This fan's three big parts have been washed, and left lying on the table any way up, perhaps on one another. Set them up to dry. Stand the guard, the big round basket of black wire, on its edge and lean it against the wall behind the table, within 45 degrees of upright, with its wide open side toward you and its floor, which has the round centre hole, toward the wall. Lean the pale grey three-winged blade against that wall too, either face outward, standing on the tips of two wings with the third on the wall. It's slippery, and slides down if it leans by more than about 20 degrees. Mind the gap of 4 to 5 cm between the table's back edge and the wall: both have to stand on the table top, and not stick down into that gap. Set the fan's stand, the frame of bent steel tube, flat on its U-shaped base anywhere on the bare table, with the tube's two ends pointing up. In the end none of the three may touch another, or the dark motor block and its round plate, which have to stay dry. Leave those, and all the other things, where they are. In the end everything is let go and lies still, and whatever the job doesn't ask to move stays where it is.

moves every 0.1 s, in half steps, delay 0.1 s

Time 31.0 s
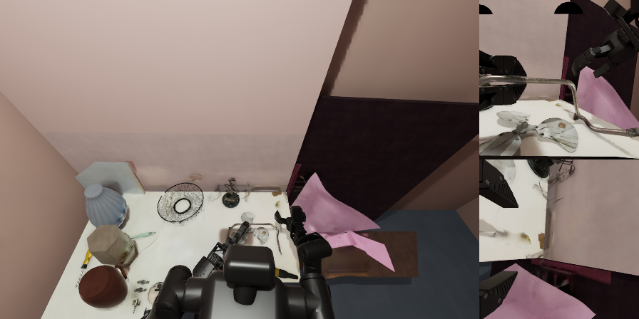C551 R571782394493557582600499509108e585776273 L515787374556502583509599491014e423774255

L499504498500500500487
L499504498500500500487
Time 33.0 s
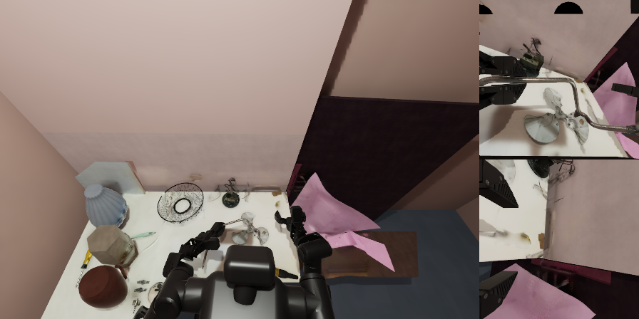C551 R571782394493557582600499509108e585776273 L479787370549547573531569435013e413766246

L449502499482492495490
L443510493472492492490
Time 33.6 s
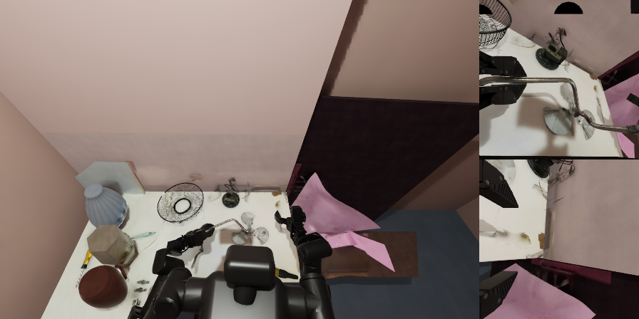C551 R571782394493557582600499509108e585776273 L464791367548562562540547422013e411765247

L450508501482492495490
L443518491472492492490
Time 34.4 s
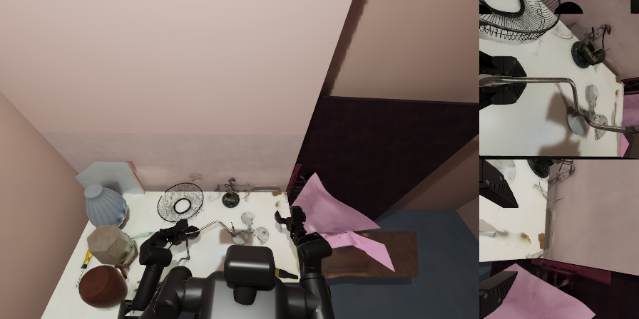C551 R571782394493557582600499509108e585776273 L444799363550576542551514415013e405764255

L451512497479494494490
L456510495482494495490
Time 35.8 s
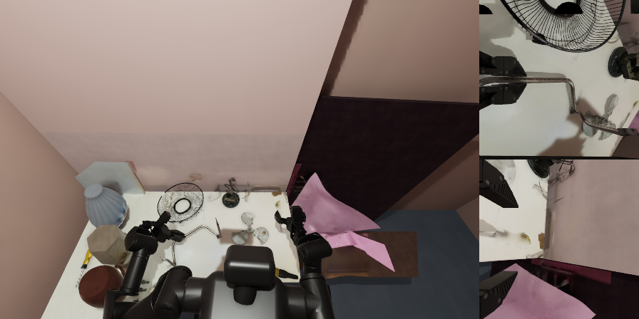C551 R571782394493557582600499509108e585776273 L424806359555581518558478422012e394757266

L495502497
L502498499
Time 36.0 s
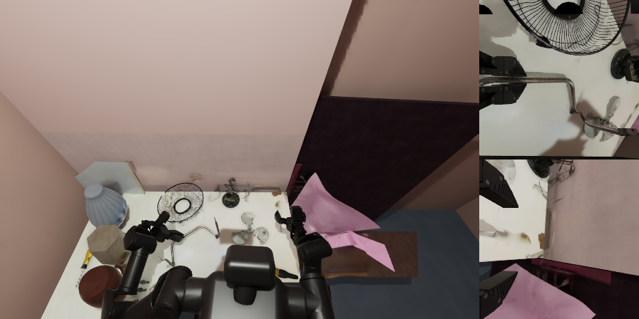C551 R571782394493557582600499509108e585776273 L423807359555582517559477423012e393756266

L502496499
L502496499
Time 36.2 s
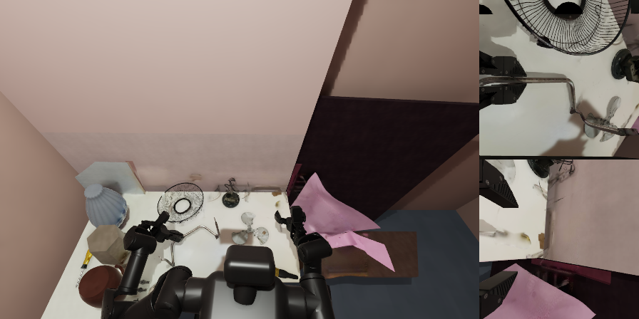C551 R571782394493557582600499509108e585776273 L423807358555582517559476423012e393756266

L502496499
L503496501
L503496501
hold
L502496499
L502496499
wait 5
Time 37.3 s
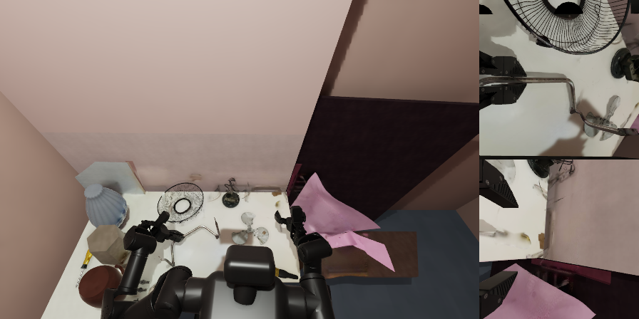C551 R571782394493557582600499509108e584776273 L423807358555582517558476422012e393756266

hold
R486508502488506502500 L496516499493502492490
R473518507477510505500 L491534499488504483490
R457508516474510510500 L490534501492500488490
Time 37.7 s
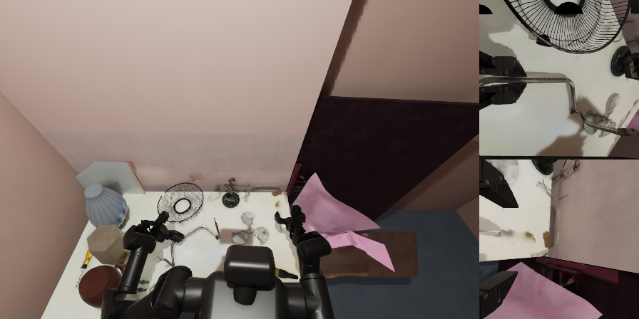C551 R569784394495562578600500507108e582776277 L423808358559579514556472422012e393756268

R475516512469514508500e525474603 L494522502
R472520511463516508500e499472609 L501508502500500500529e490488503
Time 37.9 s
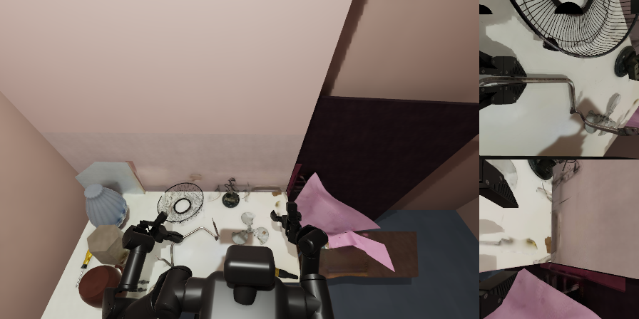C551 R566785395495566575600502504108e581776284 L422811358562578512555468423012e392756269

R464520512459516509500e496468606 L501502502500500500529e486486502
R455522510457516510500e563448593 L497502499499500503525
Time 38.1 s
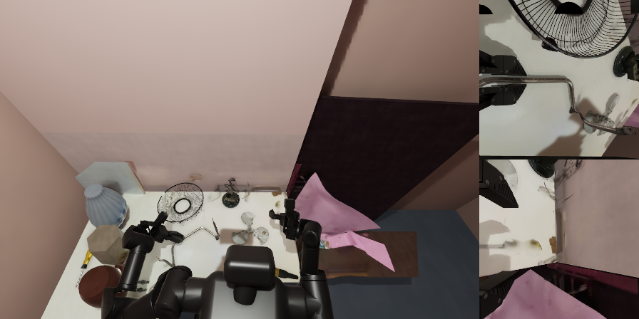C551 R564786395497571570600503501108e582774289 L422811358562577512555468423015e392756269

R448524508457516510500e616422587 L499504498498498501510
R459532503461512502500 L491494499
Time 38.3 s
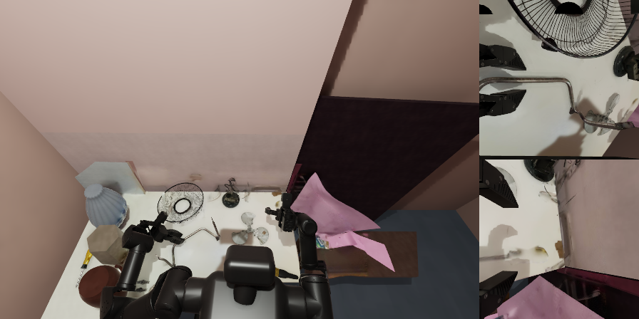C551 R559787396496579561599509494108e586771297 L422811358562577512555468423037e391755269

R460528500468510500500 L484486497
R445524499471510501500e543416576 L472472496
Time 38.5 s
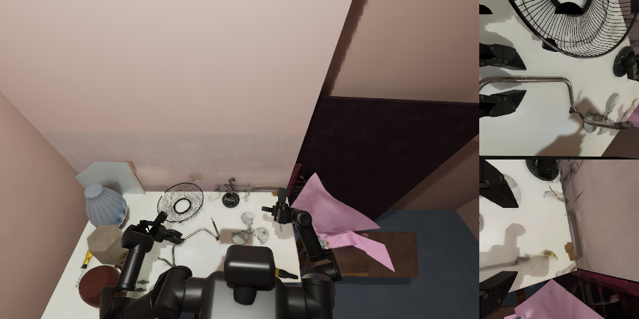C551 R553791396497589546598511486108e599760307 L421810358562577512555468423039e391754269

R441522498471510501500e519422578 L465462495
R440518496475508502500 L480448509504500507500e473464500
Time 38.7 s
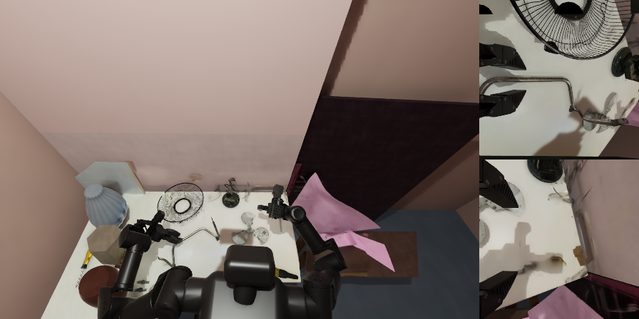C551 R547794396497593536598511481108e602753314 L419806358562577511555467423039e389753269

R442514497480506502500 L498442521509500514500e473462507
R441514494482506502500 L509440527510502518500
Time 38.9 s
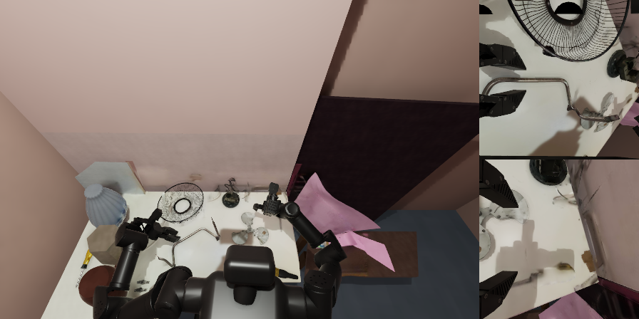C551 R543795395497595530597510478108e602749319 L417802358562578513555469423039e388750269

R439514492480508502494e469464548 L513444534512502519505
R434516492478508503494 L514446544516502522505
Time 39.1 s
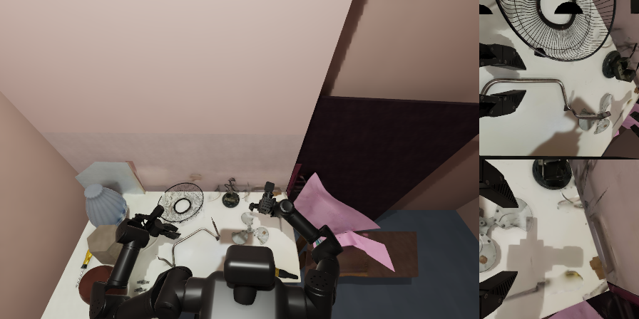C551 R535798394496598521596510474108e597745325 L418795361555582515557476421039e385746271

R446512494484506503495 L512458538513502521500
R446512494484506503495 L515476535512504519500
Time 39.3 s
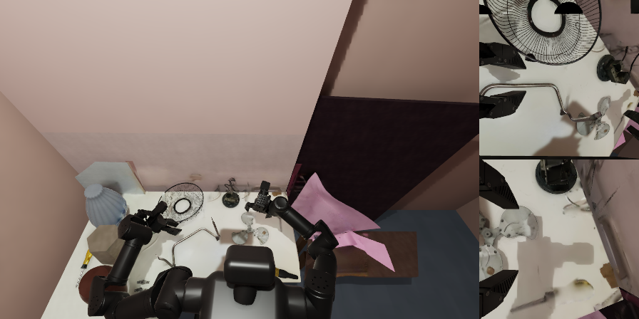C551 R528799393495599514595509470104e593743329 L420790366549585519558485420042e383744273

R449514493484508501500e462476531 L513488536512502519500
R454510494485506500500e465472530 L512492530511502515500
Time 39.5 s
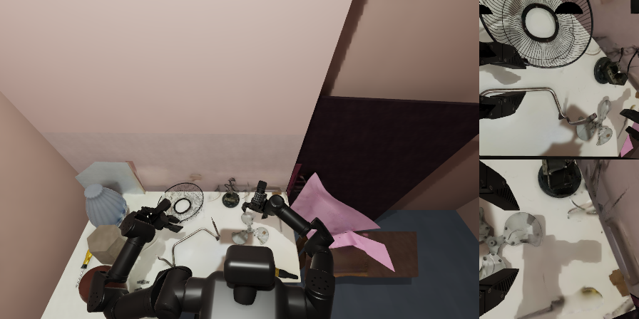C551 R523801392494599508594508467101e589741331 L421788369544587523557492418043e383743276

R466508498490504501500 L510494524509502514500
R482504502 L507496523508500512500
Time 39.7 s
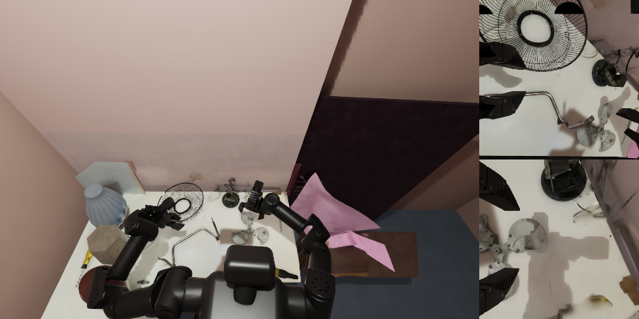C551 R519801392494600504593507465100e586739334 L422787372539588525557498418043e382742278

R494502500 L507494523508500512500
Re512470513 L506496519506500511500
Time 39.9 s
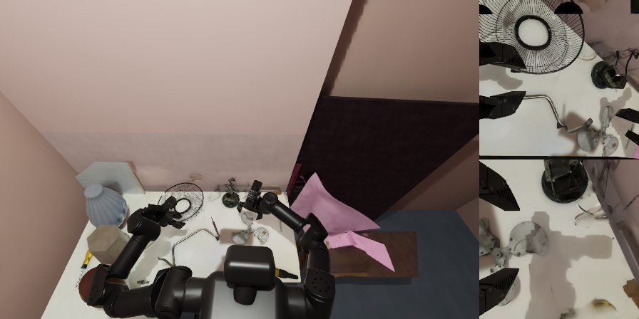C551 R517802392493600502593507465100e584738335 L423786374536589528557503418043e382741280

Re514462517 L505496517505500509500
R508498504 L503498516505500509500
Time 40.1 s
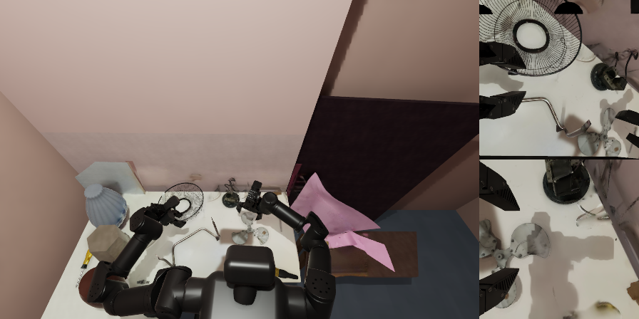C551 R517802391492600502593508464100e585736336 L424785376533590529556506418043e381740281

L503498516505500509500
L503498516504500507500
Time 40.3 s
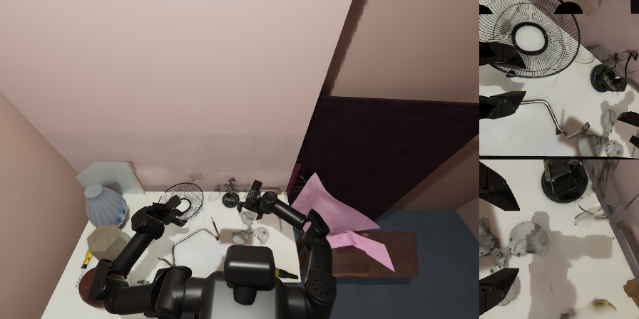C551 R517802392493600502593507464100e586734337 L425785377530590531556509418043e381739283

Re508466512 L502498512504500505500
Re508466512 L498500507
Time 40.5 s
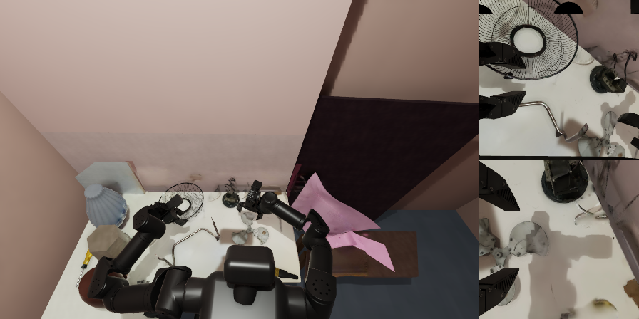C551 R517802391493600502593507464100e586734337 L425785378529590532555511418043e381739284

R508496506 L497502503
L497502503
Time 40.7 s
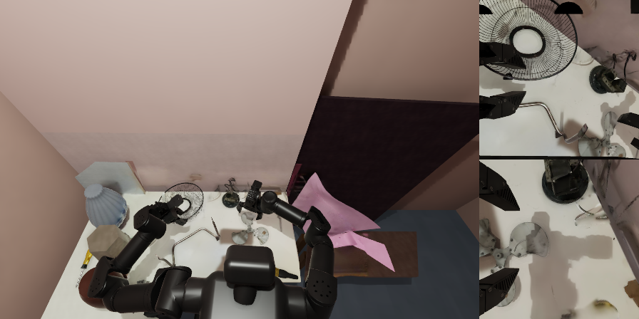C551 R517802391493600502593507464100e587730338 L425785379529590532555512417043e381739284

L497502503
L497502503
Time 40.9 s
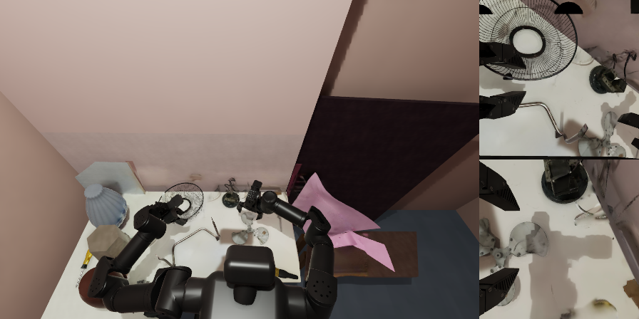C551 R517802392493600502593507464100e587730338 L425785379529590532555512417043e381739284

L497502503
L497502503
hold
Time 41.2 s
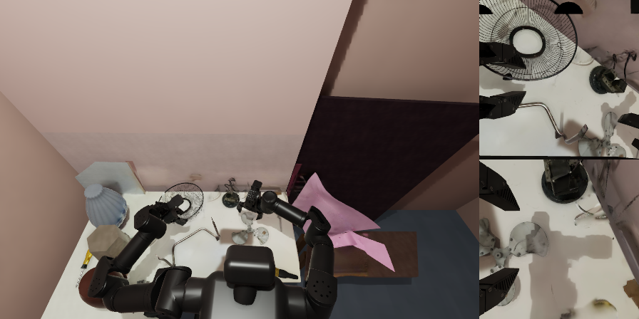C551 R517802392493600502593507464100e587730338 L425785379528590532555512417043e381739284

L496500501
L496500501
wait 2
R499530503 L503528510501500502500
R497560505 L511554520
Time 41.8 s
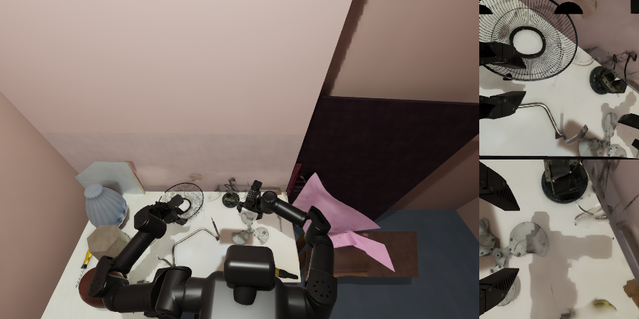C551 R517802392493600503593507464100e587730338 L425785380528590533555513418043e381739285

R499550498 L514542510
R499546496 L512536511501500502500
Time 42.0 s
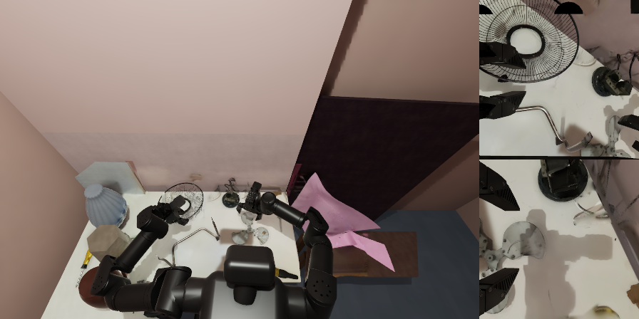C551 R517808392493600503593507464100e586732338 L426791381527591533555513418043e382741286

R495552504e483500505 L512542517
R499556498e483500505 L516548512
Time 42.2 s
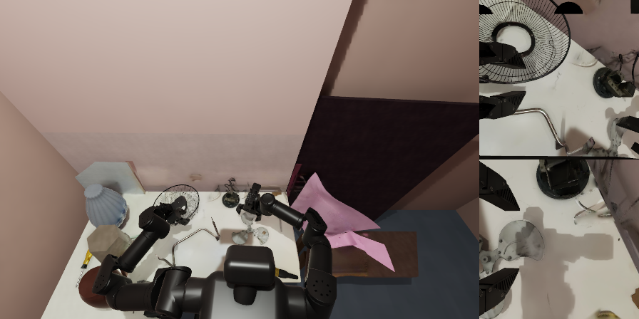C551 R516812393492600503593508464100e584732338 L427794383526590534555515418043e383742286

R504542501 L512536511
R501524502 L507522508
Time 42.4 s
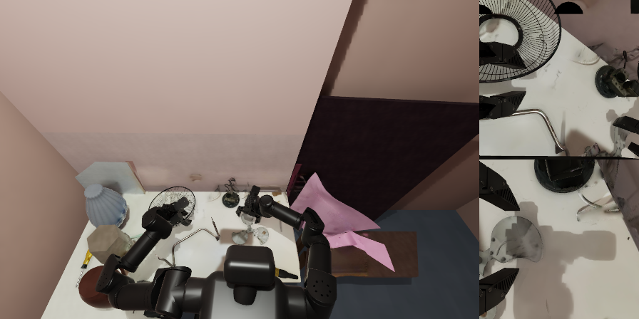C551 R516817392493600502593507464100e583732338 L428798384526591533555515418043e384744287

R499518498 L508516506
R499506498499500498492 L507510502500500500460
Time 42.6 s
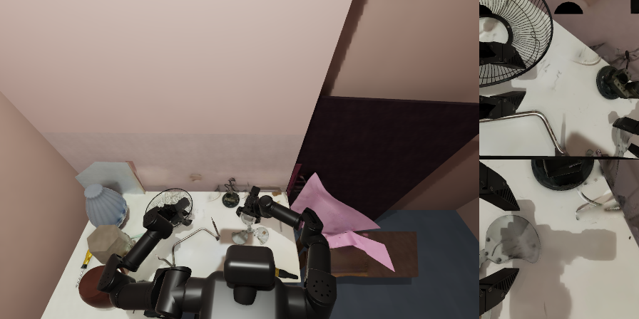C551 R516819393493600502593507464100e582733338 L428800385525591534555515418043e385745288

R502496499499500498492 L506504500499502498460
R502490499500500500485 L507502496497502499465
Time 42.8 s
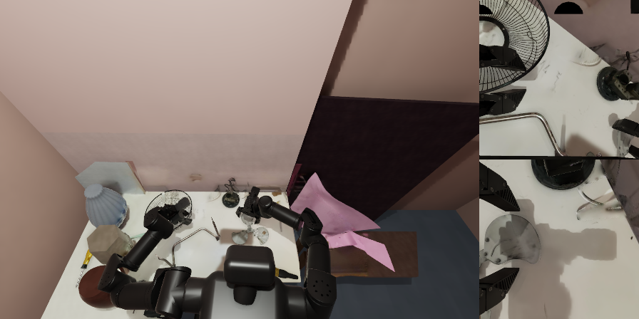C551 R516820393494600502593507464098e582733338 L428800386525591534556516418028e385745288

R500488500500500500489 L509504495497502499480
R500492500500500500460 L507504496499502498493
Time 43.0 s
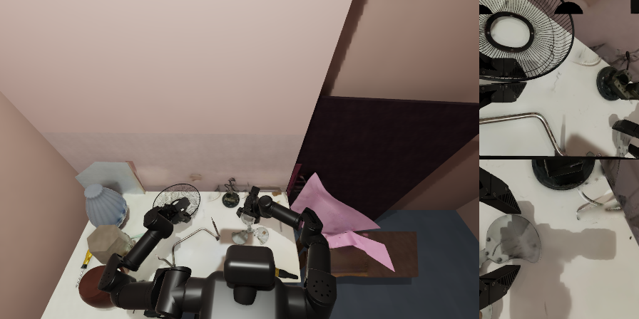C551 R516819393494600502593506464092e582733338 L428801386525591534556515418008e385745288

R498494501500500500460e502484506 L501502497500500500494
R499500498500500500460e502484506 L501502497500500500494
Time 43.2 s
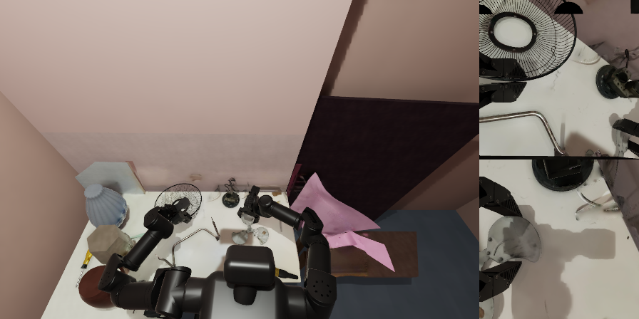C551 R516818393494600502593506464081e582732338 L429801385526591534555515418007e385745288

R504502499500498500460
R503500501500500500460 L502476499501496497494
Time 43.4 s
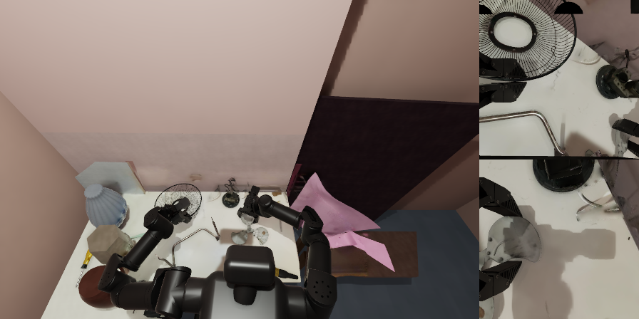C551 R516818393494600502593506464080e582731339 L429801385526591534555515418007e385745288

L504450499503494495494
R503476503 L508448506513486489494
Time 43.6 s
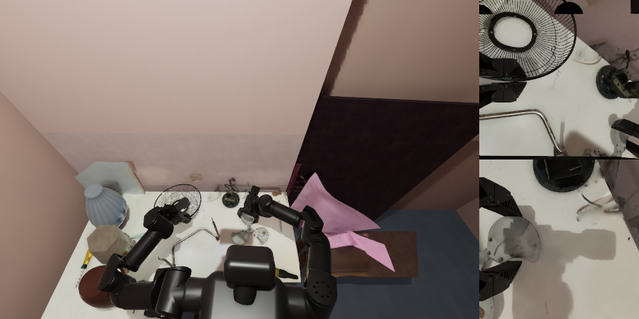C551 R516818393494600502593507464080e583730339 L429799384526591533557513419007e385745288

R504450507504500499490 L509462510522476484494
R508440533519500500490 L511478507521474481494
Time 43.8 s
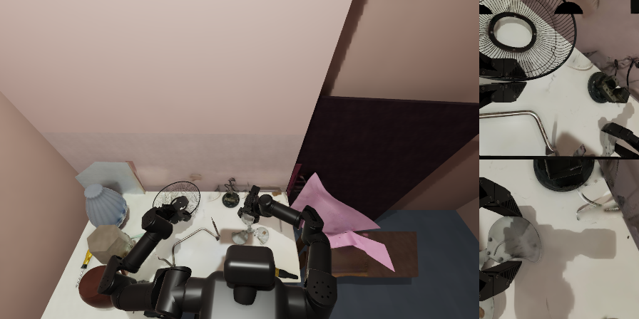C551 R516817392494600501593506464080e583730339 L430794385527588538560515422007e385746287

R516444550529502499490 L507476510520476483494
R515460541523502499490 L504480511515482489494
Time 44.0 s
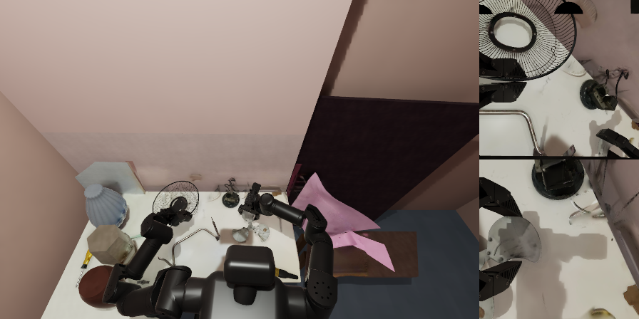C551 R517811395495600507593508464080e585728339 L431792386529583547568516429007e390753281

R513460542523500501490 L505480517515482487494
R519456553532500500490 L504476526519478486494
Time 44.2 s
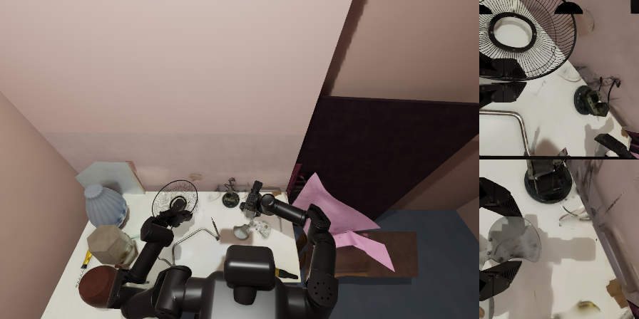C551 R519806401495598518593511464080e589726339 L432790387530579554575516436007e394759278

R517464541525502498490 L505480522515482489494
R514466537523502499490 L505478522515482487494
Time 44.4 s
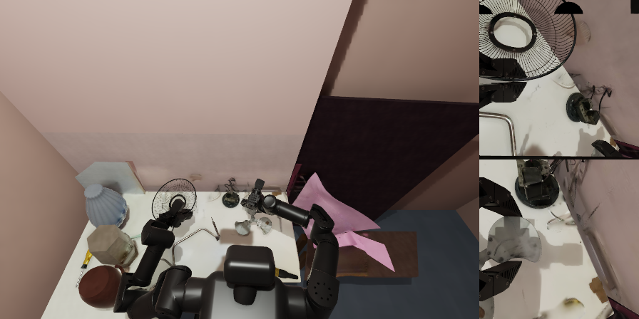C551 R521801406496596528593515465080e592725338 L432789390529574561581516443007e399763276

R518460549529502499490 L505474530518478484494
R519468538525502498490 L503476524515482489494
